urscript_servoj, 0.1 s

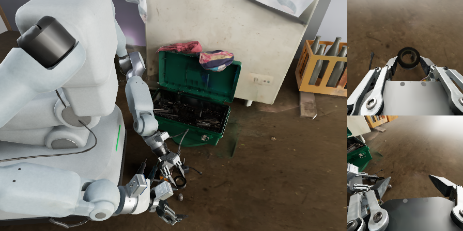R joints -120 54 43 113 29 -4 -10, 293 -335 223, 78 20 -60, 25 -97 1, 101. L joints 45 -71 54 -85 -45 18 -29, 302 -166 82, 46 -53 -71, -72 -69 5, 56. Camera 232 -705 953, 6 75 -66, 100 -8 0
servoj([-2.0892, 0.9458, 0.7501, 1.9690, 0.5089, -0.0646, -0.1676]) # right
rq_move(0) # right
servoj([0.7825, -1.2425, 0.9505, -1.4847, -0.7835, 0.3177, -0.5093]) # left
rq_move(115) # left

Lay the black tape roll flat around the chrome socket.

servoj([0.7714, -1.2749, 0.9811, -1.4187, -0.7413, 0.2755, -0.4809]) # left
rq_move(217) # left
